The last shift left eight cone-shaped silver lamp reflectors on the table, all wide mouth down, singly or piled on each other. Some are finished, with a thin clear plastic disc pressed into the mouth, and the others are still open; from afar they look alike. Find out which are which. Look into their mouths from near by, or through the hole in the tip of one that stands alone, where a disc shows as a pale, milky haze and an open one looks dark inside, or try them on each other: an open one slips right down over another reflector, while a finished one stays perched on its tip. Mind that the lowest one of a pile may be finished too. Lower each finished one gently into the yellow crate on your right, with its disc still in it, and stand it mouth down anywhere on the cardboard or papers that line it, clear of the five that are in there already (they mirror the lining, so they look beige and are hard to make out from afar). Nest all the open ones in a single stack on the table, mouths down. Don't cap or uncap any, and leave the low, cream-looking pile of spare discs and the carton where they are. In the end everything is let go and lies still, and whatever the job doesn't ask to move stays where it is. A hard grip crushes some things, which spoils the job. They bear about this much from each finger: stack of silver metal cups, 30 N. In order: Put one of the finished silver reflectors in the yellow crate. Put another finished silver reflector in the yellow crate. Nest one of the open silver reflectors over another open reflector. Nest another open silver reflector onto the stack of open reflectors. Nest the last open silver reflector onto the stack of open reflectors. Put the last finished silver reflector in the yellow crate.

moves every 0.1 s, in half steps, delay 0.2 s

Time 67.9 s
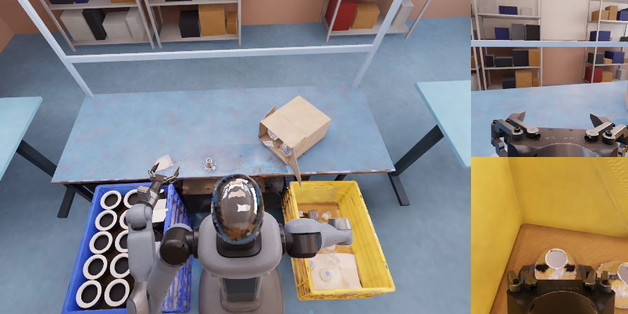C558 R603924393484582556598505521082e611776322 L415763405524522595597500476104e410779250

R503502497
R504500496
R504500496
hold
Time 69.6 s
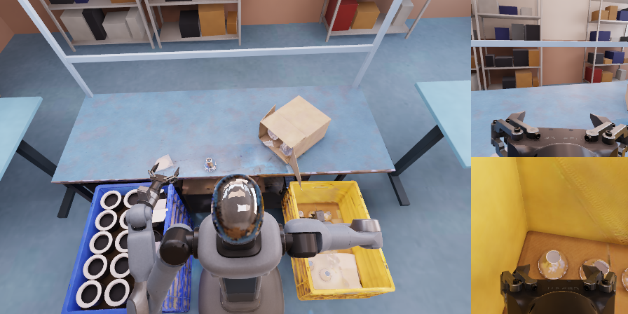C558 R606900383485582555598504520086e629754314 L415763405524522595597500476104e410779250

hold
hold
hold
hold
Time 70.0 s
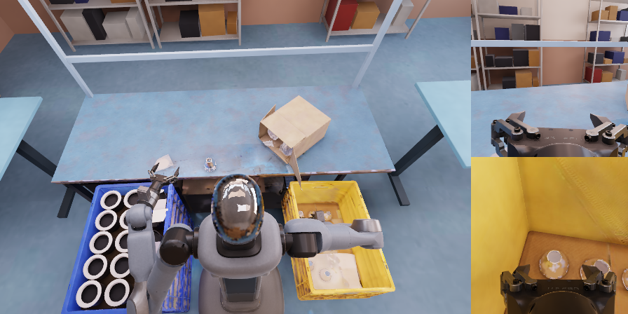C558 R606900384485582555598504520086e630753314 L415763405524522595597500476104e410779250

hold
hold
hold
hold
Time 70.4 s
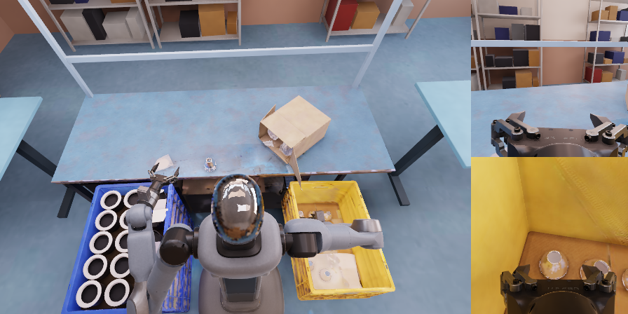C558 R606900384485582555598504520086e630753314 L415763405524522595597500476104e410779250

hold
hold
hold
hold
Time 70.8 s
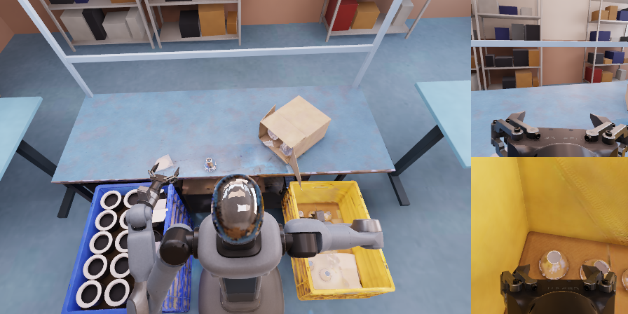C558 R606900384485582555598504520086e630753314 L415763405524522595597500476104e410779250

done
